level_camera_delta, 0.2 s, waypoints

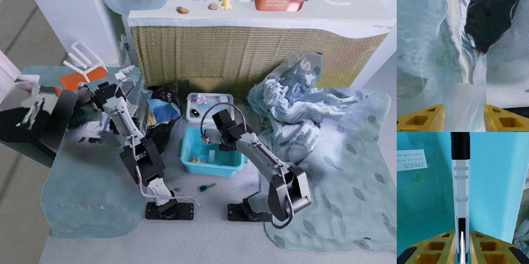R 121 849 463, 3 90 43, 12 -43 89, 10. L -276 775 448, 0 100 1, 99 0 -12, 32. Camera 994, 0 86 51, 100 0 0

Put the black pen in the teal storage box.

R502503497505503500494 L500500500500500500501
